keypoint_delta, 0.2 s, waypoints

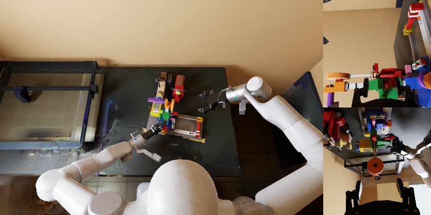R 183 867 426, -69 72 11, -16 0 -99, 67. L 11 1062 395, 81 -1 58, 1 100 0, 51. Camera 1191, 0 91 42, 100 0 0

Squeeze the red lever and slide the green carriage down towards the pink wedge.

R500500500499499496501499505 L480501484499507500500498501
